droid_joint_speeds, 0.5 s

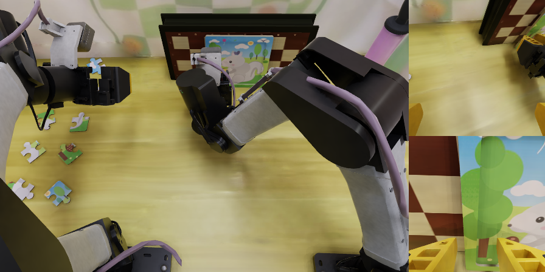R joints 48 127 61 43 47 13, 428 69 61, 96 -1 -27, 0 -100 5, 33. L joints 26 71 50 -37 38 24, 309 270 165, 66 -35 -67, -25 -94 25, 94. Camera -55 53 582, 51 4 -86, 4 -100 -2

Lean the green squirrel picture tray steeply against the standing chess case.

[0.13, -0.23, -0.17, -0.10, 0.14, 0.06, 0.64, 0.00, 0.00, 0.00, 0.00, 0.00, 0.00, 0.00]
